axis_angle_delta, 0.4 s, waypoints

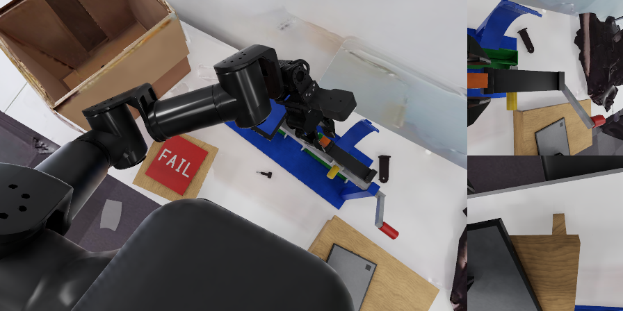R 88 -329 67, 53 -9 -84, 83 -14 54, 85. L 415 -84 279, -12 -70 -70, -98 17 0, 35. Camera 159 20 966, 17 9 -98, 47 -88 0

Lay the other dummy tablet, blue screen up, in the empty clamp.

right position: -3.8 -0.2 0.0; rotation: 0.18 0.98 0.10 2.0; gripper: 10.1
left position: 0.1 0.1 0.0; rotation: 0.36 -0.54 0.76 0.5; gripper: 3.6
